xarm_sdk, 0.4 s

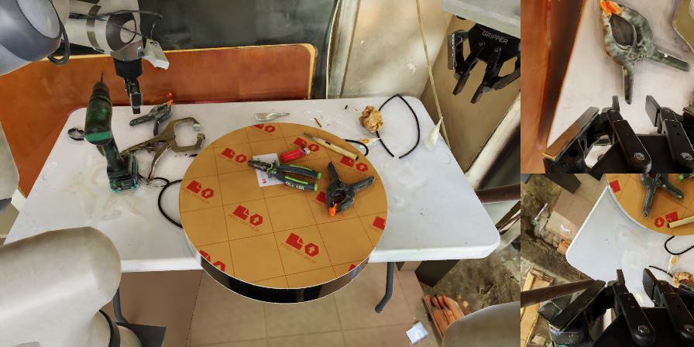R 421 -321 344, -1 0 -100, 73 69 -1, 31. L 680 467 65, -9 13 -99, -86 -51 1, 39. Camera -116 -4 694, 66 7 -75, 10 -100 -1
right.set_servo_cartesian([420.8, -321.0, 343.8, -179.5, -0.3, 133.4])
right.set_gripper_position(295)
left.set_servo_cartesian([679.8, 466.8, 65.3, 179.6, 9.0, -59.1])
left.set_gripper_position(379)

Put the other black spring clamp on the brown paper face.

right.set_servo_cartesian([421.8, -321.0, 343.3, -179.7, -0.2, 133.4])
right.set_gripper_position(294)
left.set_servo_cartesian([688.0, 459.6, 51.1, 179.9, 8.0, -58.2])
left.set_gripper_position(382)
